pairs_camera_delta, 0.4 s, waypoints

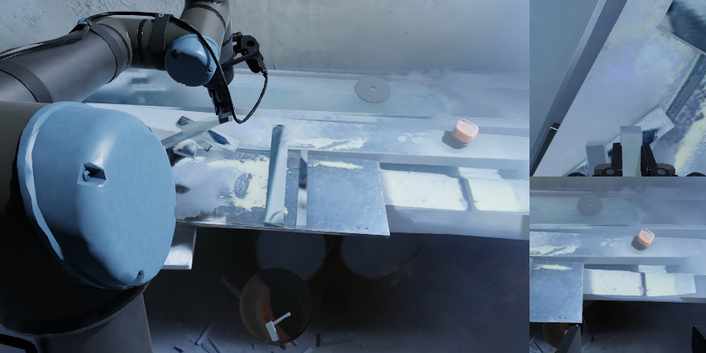R 379 -66 435, 6 7 100, 100 3 -6, 88. L -99 -142 860, 1 54 84, 40 77 -50, 18. Camera 762, -2 -53 -85

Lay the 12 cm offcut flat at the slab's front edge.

R: position x=+0 y=+0 z=+0 | L: position x=+146 y=+42 z=-16 rotation rx=+0.6 ry=-13.1 rz=-21.8 grip=-18
